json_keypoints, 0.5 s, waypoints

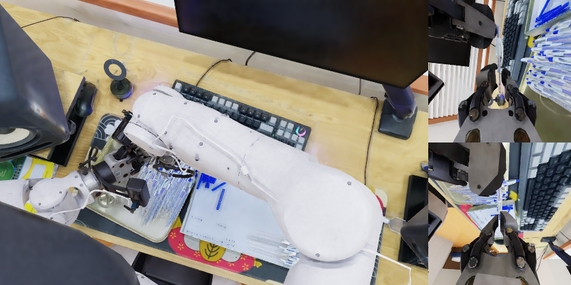R 363 27 136, -1 -3 -100, 98 -20 0, 3. L 372 97 107, 78 -58 -23, -39 -17 -91, 8. Camera 205 -112 958, 25 8 -96, 31 -95 0
{"right": {"points": [364.3, 30.2, 255.9, 352.1, 29.4, 136.0, 374.7, 24.9, 135.9]}, "left": {"points": [278.8, 167.6, 135.0, 366.7, 95.1, 94.7, 377.7, 99.7, 120.2]}}

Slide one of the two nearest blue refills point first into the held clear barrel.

{"right": {"points": [365.4, 29.1, 256.0, 350.8, 28.9, 136.0, 378.5, 23.4, 136.0]}, "left": {"points": [279.2, 167.8, 135.3, 368.7, 95.8, 99.2, 376.5, 99.2, 117.3]}}
